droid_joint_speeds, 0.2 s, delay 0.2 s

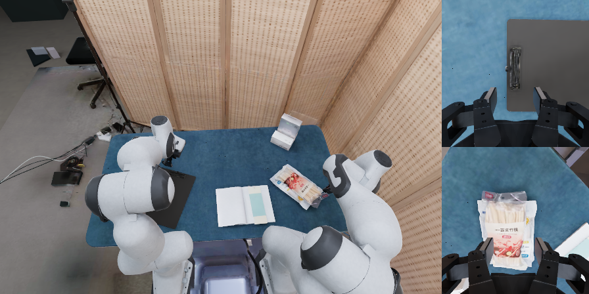R joints -19 -32 -27 -157 -3 129 53, 283 -486 239, 15 13 -98, -66 75 0, 50. L joints 12 1 -10 -139 1 140 64, 488 272 163, 1 1 -100, -96 30 0, 45. Camera -169 29 1227, 57 -2 -82, -3 -100 0

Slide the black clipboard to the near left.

[0.00, 0.00, 0.00, 0.00, 0.00, 0.00, 0.00, 0.41, 0.01, 0.01, -0.01, 0.00, 0.01, 0.00, -0.01, 0.47]
